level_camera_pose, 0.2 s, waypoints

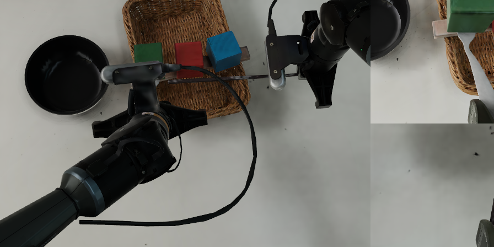R 212 789 378, -3 99 10, -7 -10 99, 4. L -53 728 275, -2 85 52, 99 -3 10, 16. Camera 913, 0 94 34, 100 0 0
R553697344497599510493490599004 L487682319498585552599497510016

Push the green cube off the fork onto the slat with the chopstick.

R553697344497599510493490599000 L486681319496585552599499510000
